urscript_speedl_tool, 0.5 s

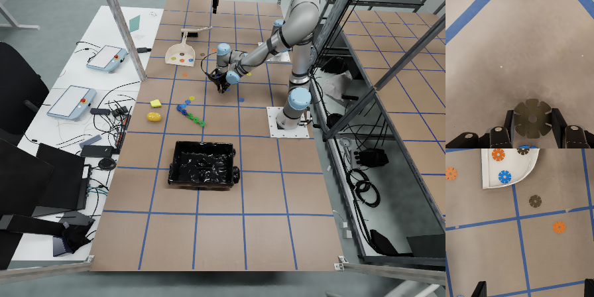R -17 644 1369, -9 99 6, 14 -5 99, 88. L 34 983 1006, 1 100 0, -76 1 65, 38. Camera 1018, 4 88 48, 100 -5 0

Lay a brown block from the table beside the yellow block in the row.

speedl(in_tool([0.000, 0.000, 0.000, 0.00, 0.00, 0.00]), a=5) # right
rq_move(0) # right
speedl(in_tool([0.000, -0.001, 0.000, 0.00, 0.00, 0.00]), a=5) # left
rq_move(149) # left
